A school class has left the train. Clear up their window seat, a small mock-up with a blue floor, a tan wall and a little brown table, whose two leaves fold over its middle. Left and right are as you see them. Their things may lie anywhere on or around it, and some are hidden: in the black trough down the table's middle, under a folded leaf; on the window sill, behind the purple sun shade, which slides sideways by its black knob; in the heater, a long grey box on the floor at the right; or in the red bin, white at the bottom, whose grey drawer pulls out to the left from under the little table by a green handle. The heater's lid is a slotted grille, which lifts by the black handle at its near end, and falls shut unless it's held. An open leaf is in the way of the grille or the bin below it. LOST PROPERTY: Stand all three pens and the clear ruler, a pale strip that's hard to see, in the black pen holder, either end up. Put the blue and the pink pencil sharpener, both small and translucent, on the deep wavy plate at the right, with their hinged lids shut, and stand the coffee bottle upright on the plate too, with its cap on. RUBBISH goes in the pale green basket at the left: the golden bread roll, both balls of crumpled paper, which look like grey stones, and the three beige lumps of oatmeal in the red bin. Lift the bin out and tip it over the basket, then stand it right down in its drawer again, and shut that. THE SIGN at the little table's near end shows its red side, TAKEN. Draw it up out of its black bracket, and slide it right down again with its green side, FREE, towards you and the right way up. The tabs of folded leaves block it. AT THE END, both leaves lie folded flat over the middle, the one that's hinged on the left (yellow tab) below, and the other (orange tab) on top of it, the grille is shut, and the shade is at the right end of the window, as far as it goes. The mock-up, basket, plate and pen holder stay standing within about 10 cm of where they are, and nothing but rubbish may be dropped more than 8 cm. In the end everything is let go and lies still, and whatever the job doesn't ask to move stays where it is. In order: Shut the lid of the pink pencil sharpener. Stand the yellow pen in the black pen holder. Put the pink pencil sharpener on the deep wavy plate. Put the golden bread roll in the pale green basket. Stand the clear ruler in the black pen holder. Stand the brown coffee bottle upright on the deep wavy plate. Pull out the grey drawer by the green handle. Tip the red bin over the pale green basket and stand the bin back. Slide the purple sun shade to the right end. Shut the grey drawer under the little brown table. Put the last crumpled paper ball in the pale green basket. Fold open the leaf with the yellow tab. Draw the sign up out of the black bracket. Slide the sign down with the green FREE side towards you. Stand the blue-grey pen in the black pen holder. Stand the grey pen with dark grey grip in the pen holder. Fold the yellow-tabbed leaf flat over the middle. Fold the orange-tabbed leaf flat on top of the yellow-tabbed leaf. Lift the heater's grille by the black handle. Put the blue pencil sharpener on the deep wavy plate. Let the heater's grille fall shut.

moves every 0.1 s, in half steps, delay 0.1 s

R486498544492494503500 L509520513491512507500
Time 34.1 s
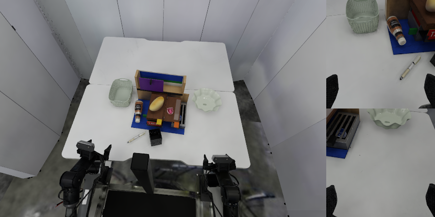C558 R574712312505557582600492500098 L427707326520553583597501476099

R472496589482486506500 L519540528481522512500
R445492632475480508480 L532574541466540521478
R418488653471476513480 L545598546456552526478
R410480647475480508460 L564614564453558531460
R405478636476484506468 L578620581453558531468
